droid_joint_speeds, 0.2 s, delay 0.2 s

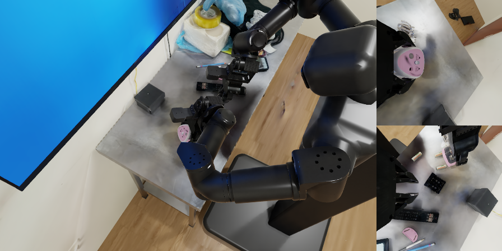R joints -87 -45 105 -115 -128 42 -49, 394 -93 90, 25 17 -95, 57 -82 0, 28. L joints -71 30 -107 -109 137 -48 90, 446 119 48, 28 31 -91, 75 -66 1, 77. Camera 174 574 1059, 25 -43 -87, -87 -50 0

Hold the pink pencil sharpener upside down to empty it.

[0.00, 0.00, 0.00, 0.00, 0.00, 0.00, 0.00, 0.75, -0.03, 0.09, 0.08, -0.02, 0.06, 0.12, -0.02, 0.41]
